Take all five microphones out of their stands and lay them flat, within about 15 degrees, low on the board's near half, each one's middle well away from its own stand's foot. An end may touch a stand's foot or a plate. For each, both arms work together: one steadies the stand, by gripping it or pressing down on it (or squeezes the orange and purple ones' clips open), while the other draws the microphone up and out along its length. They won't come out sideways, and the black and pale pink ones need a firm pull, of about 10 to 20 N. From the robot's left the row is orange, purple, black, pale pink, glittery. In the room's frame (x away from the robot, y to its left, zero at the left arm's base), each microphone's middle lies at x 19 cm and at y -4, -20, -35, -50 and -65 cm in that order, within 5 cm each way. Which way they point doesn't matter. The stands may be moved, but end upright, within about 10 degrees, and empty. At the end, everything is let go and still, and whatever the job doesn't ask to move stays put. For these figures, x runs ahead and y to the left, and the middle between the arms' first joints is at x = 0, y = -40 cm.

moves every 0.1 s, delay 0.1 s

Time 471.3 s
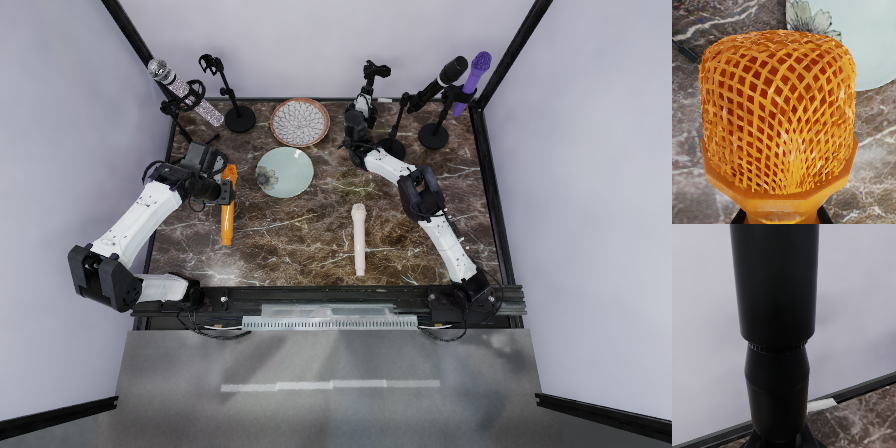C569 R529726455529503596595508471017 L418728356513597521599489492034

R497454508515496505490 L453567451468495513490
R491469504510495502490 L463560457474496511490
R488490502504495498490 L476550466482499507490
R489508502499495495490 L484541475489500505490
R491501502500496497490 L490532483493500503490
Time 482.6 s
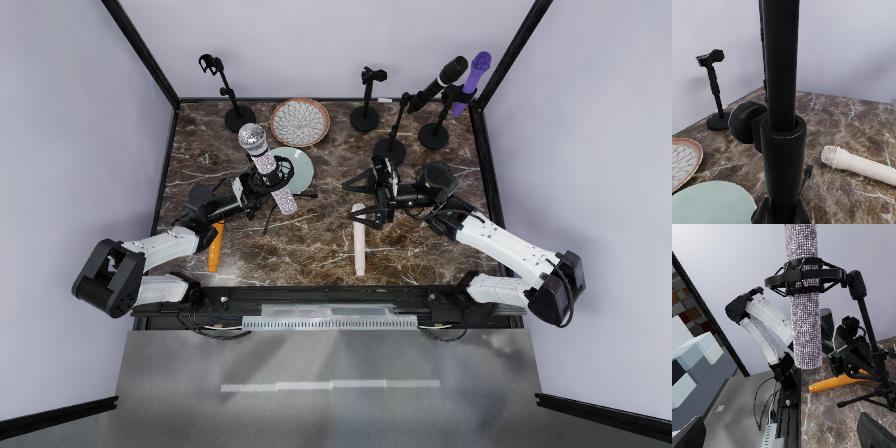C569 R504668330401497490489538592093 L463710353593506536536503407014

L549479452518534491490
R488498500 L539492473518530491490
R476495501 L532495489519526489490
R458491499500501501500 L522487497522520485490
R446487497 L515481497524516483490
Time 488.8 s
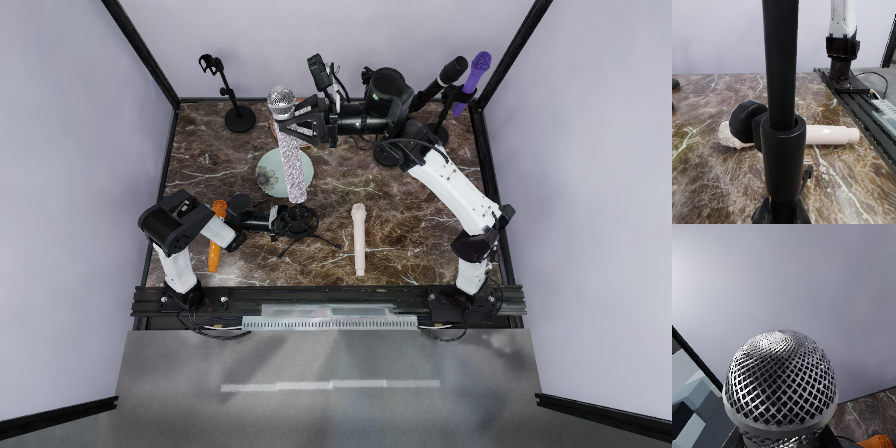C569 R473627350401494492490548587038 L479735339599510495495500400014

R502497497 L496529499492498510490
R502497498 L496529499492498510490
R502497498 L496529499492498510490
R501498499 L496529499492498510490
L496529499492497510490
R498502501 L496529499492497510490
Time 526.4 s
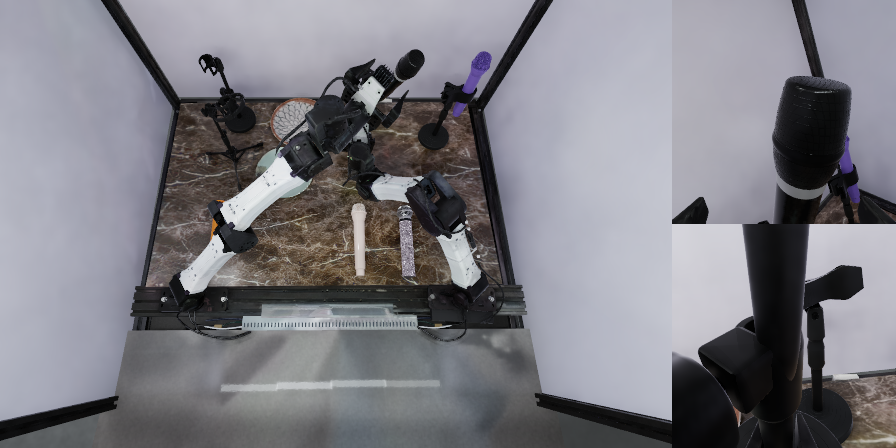C569 R516719423500501600599510500016 L529642389566491575572533440092

L493544496496500508500
L499555500500500501500
L502562502503500496500
L501561501505500493500
L496550499506500491500
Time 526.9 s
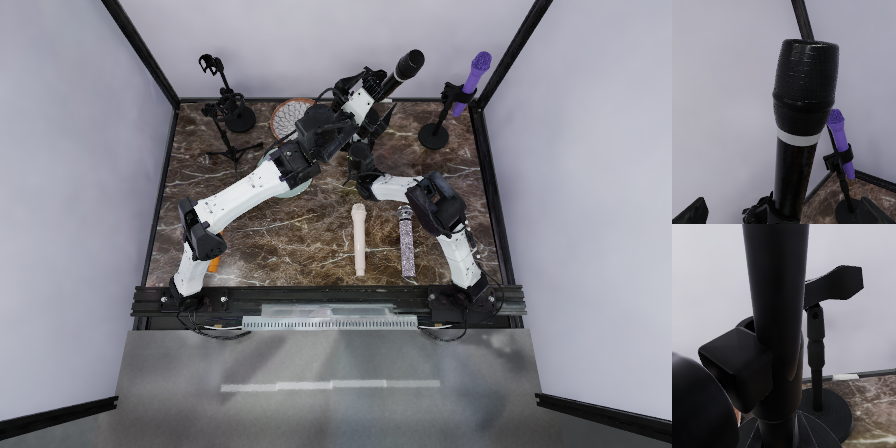C569 R516719423500501600599510500016 L525649387566489574573533440092

L493533497505500492500
L492522497503500495500
L492518497
L494525498
L497535500497499506500
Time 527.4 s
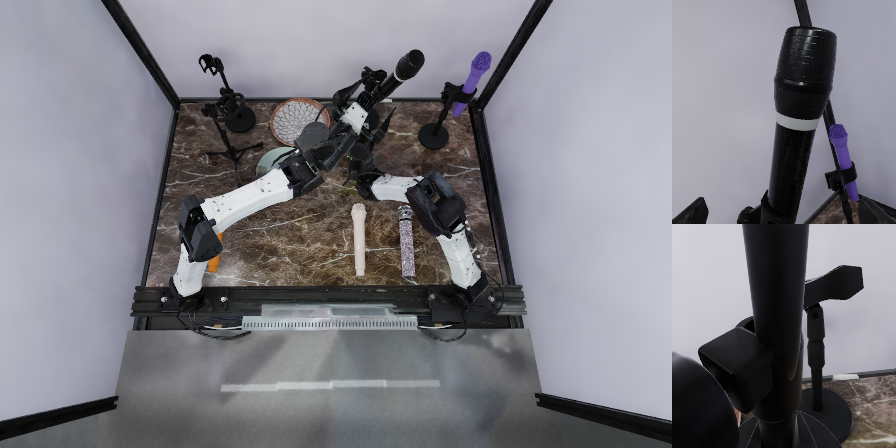C569 R516719423500501600599510500016 L524647386563474573577527443092

L500543502496499508500
L502547503495500509500
L504548504494500510500
L506546505494500510500
L506540505495500509500
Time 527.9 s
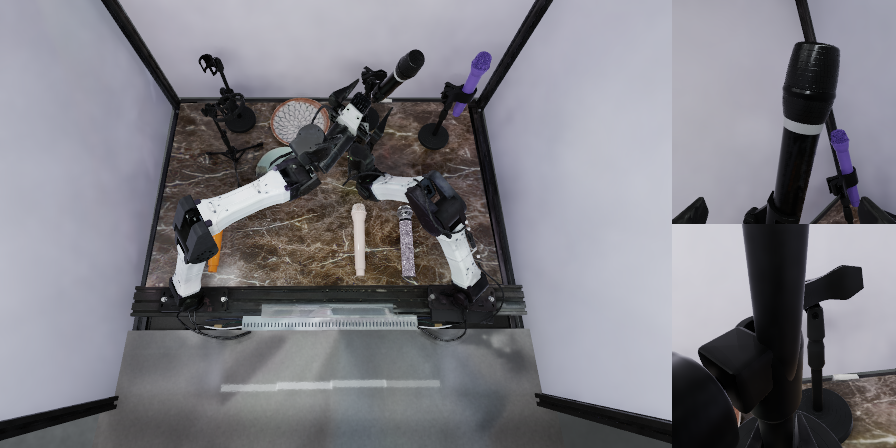C569 R516719423500501600599510500016 L522649385563474573577528443092

L504533505496500507500
L503525504497500505500
L502515503498499504500
L501506502
L501503500
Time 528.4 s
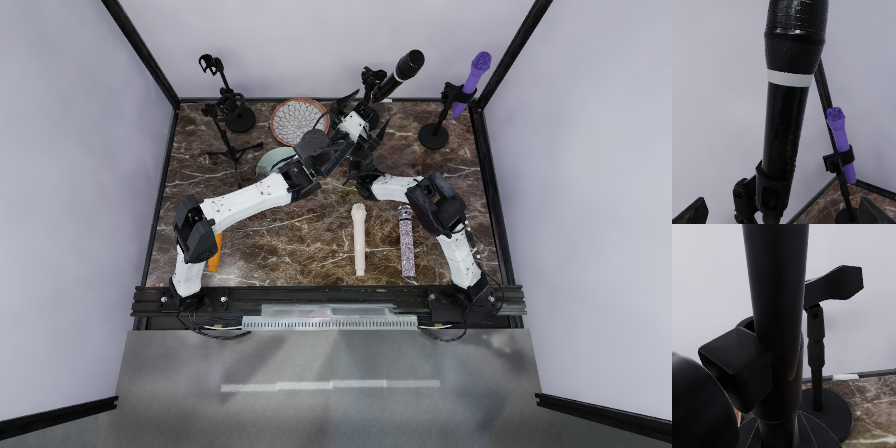C569 R516719423500501600599510500016 L523657386564480574576530442092

L502503500
L502502500
L501501500
hold
hold
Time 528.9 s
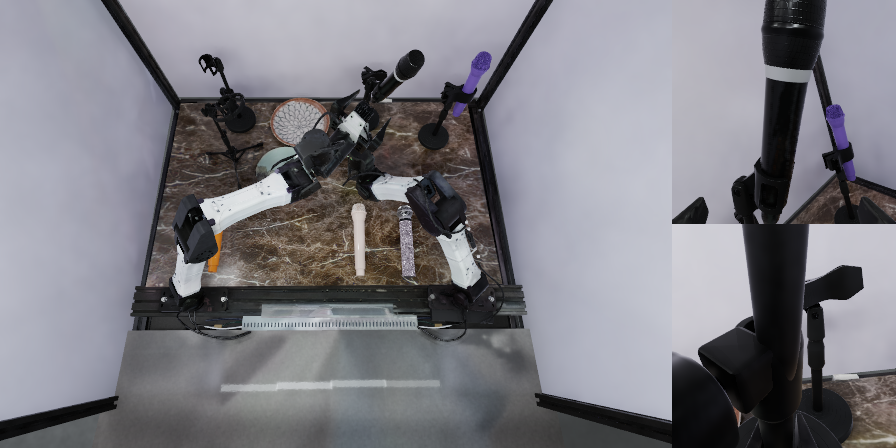C569 R516719423500501600599510500016 L523657386565481574575530442092

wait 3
R497504503497504499490
R493508505495508498490
R488517510490516495490
R485533512486523493490
R482564508482524489490
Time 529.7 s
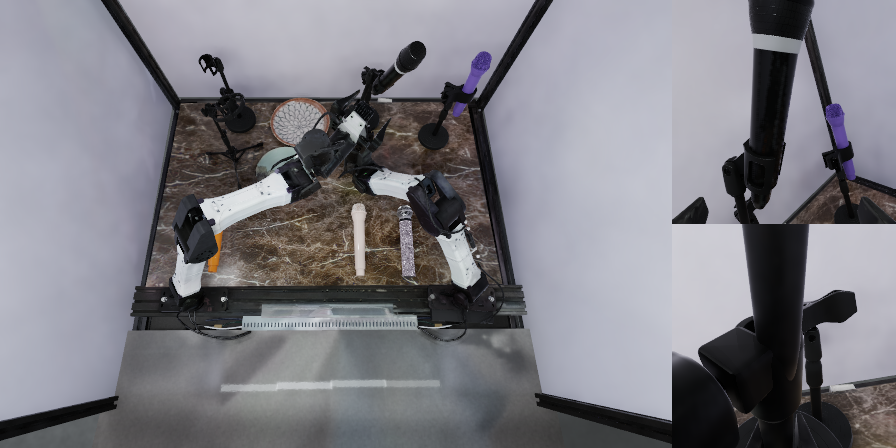C569 R515708428512498599598515489016 L523657386565482574575530442092

R485596503477523485490
R494612497477517482490 L493505505500500498500
R504611496479513482490 L484511510499500497500
R511594493483509484490 L474521524498500496500
R513572493487507487490 L466527536497500494500
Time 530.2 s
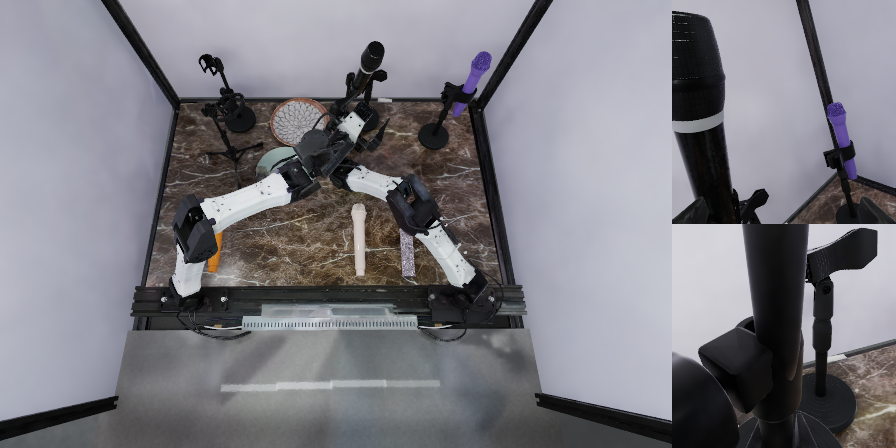C569 R508731429527511596596504473016 L521662389563483575576531443092

R512561493489505489490 L468519543497502491500
R512561492489504489490 L475512544498504489500
R511558492489504489490 L494506537499506490500
R511556492489504489490 L512510533498507493500
R511548493491504490490 L523512526498507496500
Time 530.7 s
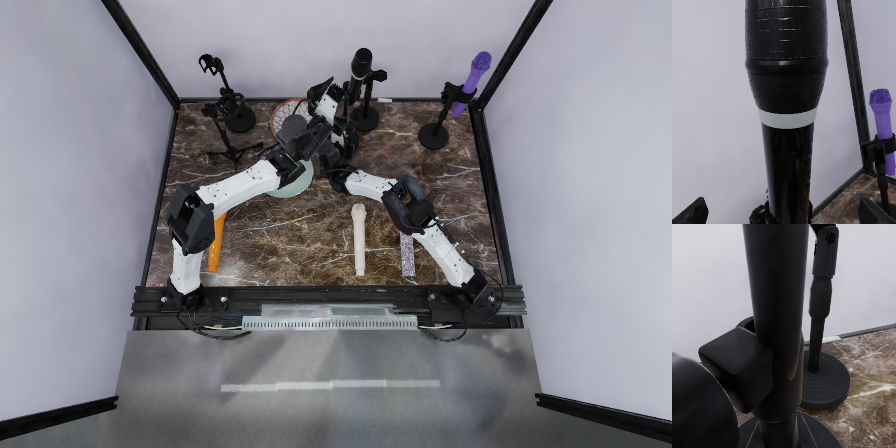C569 R509737429528513595596500472016 L509664407559479578580523445092

R511538494493504492490 L524512519497507498500
R510524495496505495490 L518513513496506500500
R509514496498506497490 L514513512496505500500
R509514496498505497490 L510516510496504501500
R509515496498505497490 L508519508496503501500
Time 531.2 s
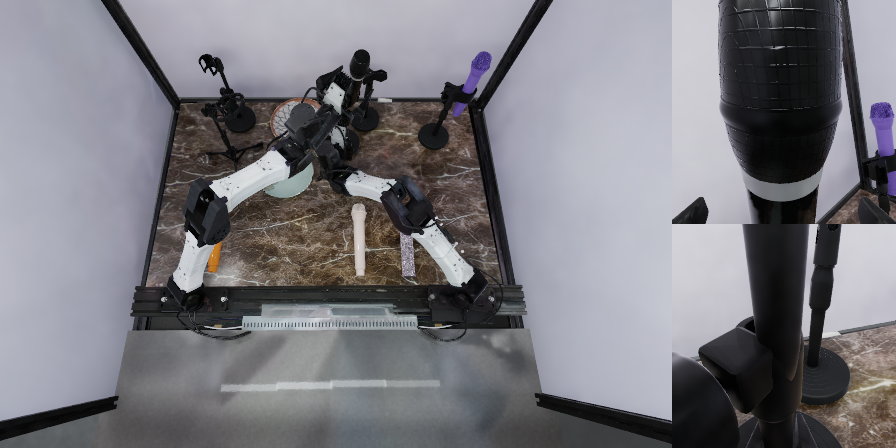C569 R509738429528514595596500472016 L514662411561476575579522443092

R509515496498505497490 L507522507496503501500
R509516496497505496490 L507521506496503501500
R510517496497505496490 L507520505496503501500
R510518496497505496490 L506519505496503501500
R509518496497505496490 L505517505496502501500
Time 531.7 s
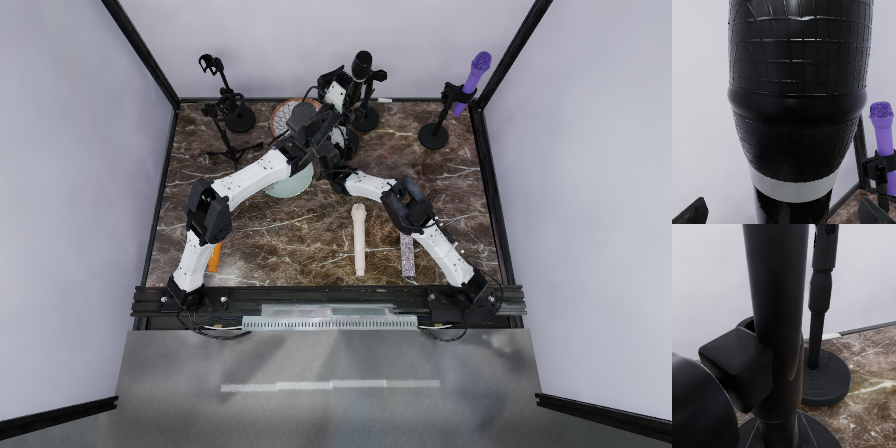C569 R509737429529513595596501471016 L515665412562477575578521442092

R507518496496504496490 L503511503
R505518497496503496490 L501504501
R503518498496501496490 L500498499
R502515498497500496490 L500496499
R500512499497500497490 L500496499
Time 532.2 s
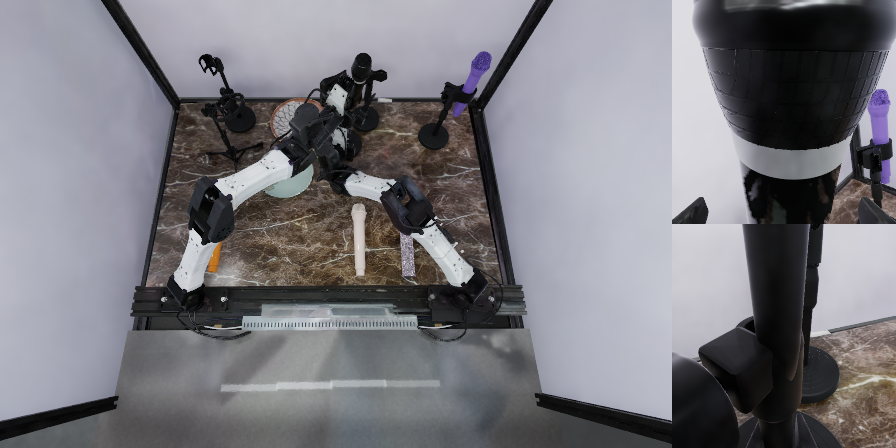C569 R511740428533513594594499467016 L516669413563481575577520440092

R500506499 L500496499
R500506499 L500497499
R500506499 L500498499
R500506499
R500505500
R500505499
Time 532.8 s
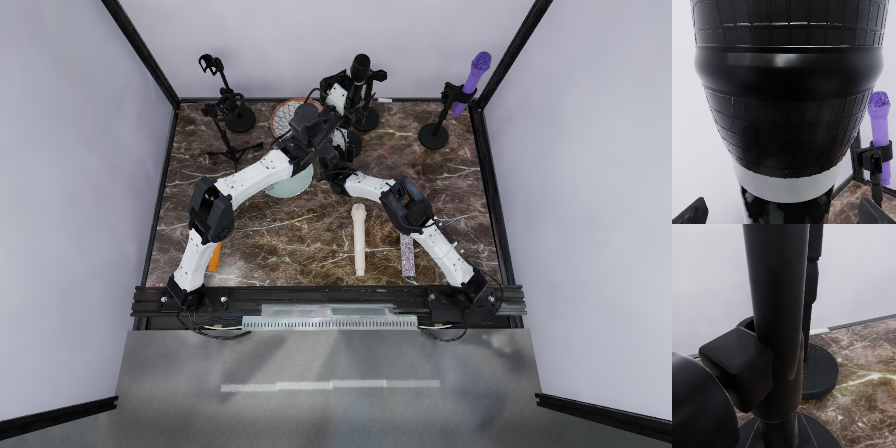C569 R511740428533513594594499467016 L516668413563480575577520440092

R500505499
R500505499
R500505499
R500505499
R500505499
R500505499
R500505500
R500505499 L495500495501500500460
R500504500 L491502490501500500460
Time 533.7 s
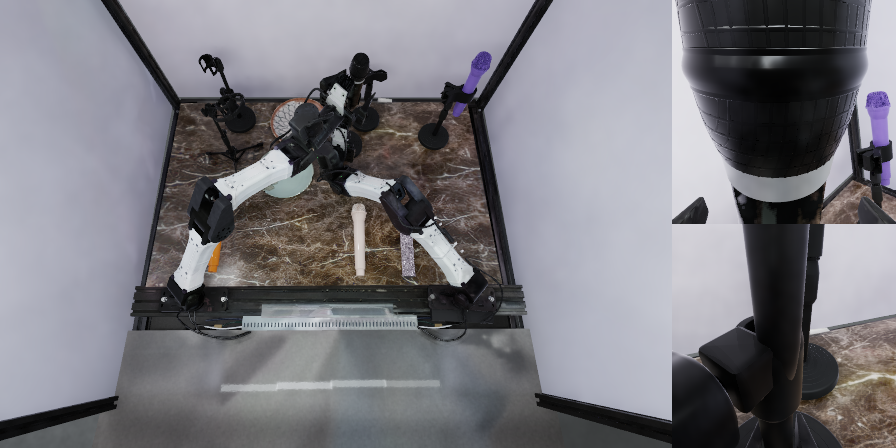C569 R511740428533514593594498467016 L516668413563480575577520440080

R500504500 L491502490501500500460
R500504500 L492497490501500499460
R501512498497499497490 L489468485506500494460
R501519498495498495490 L487457479508502492467
R502526497493497494490 L482439473511502489468
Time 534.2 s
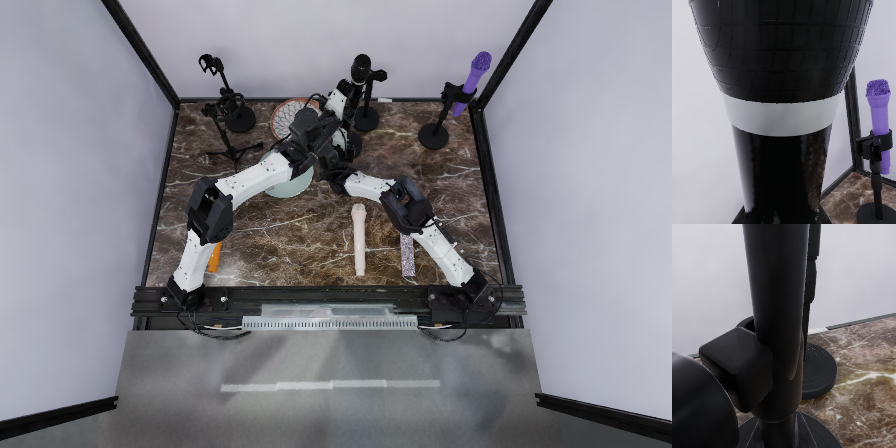C569 R511740427534514593594499466016 L515672412563482576577521440033

R503533497491496492490 L477420467514503485468
R505541496489496491490 L474403461518503482490
R505548495487495489490 L471385454522504478490
R506555494485494488490 L467367448525504475490
R508562494483494486490 L463349441529505471490
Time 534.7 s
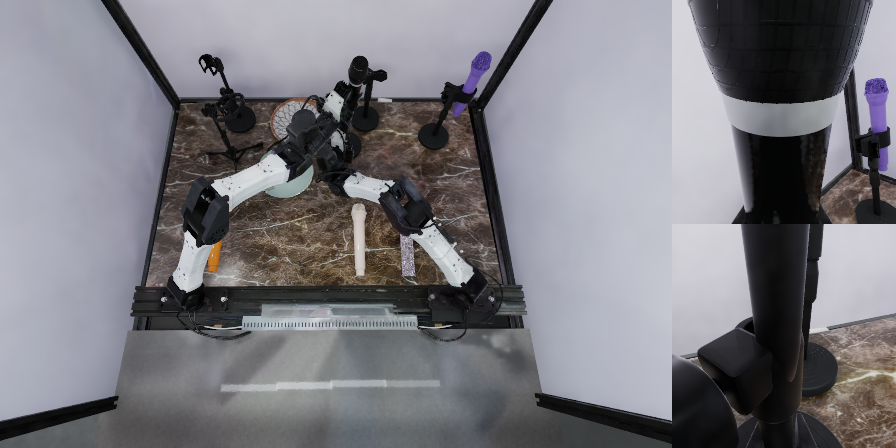C569 R510740427533513593594499466016 L514672411563483576577521440033

R509570493481494484490 L459331433532506467490
R510577492479493483490 L455313426536506463490
R511576492479493483490 L455314426536506463490
R512582491477493481490 L450299420539507460490
R512582491477493481490 L449299420540507459490
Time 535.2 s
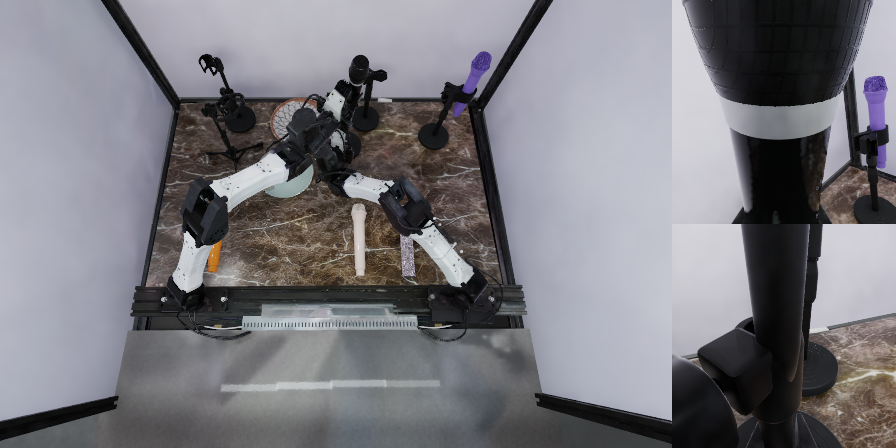C569 R510740426533513593594499466016 L514672411563486576577521440033

R512582491477493481490 L448300420541507459490
R512582491477493480490 L447301420542506459490
R512583491477493480490 L447301419542506458490
R512582491477493480490 L447301419543506458490
R512582491477493480490 L447301420543506458490
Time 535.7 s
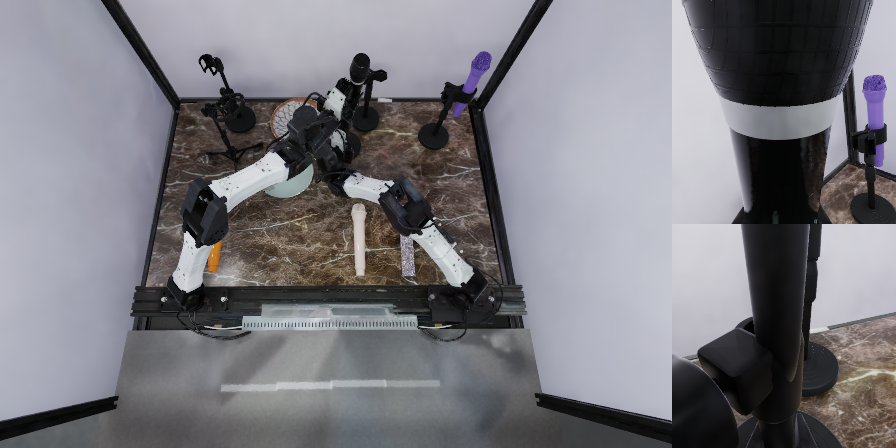C569 R510740427534513593594501466016 L515671410564487576577520439033

R512583491476493480490 L446304421542506459490
R512582491476492479490 L444317426539505461490
R512587488475492479490 L450380445526503473490
R513594486474493477490 L478466490509499490490
R514601485472492476490 L514527530496497504490
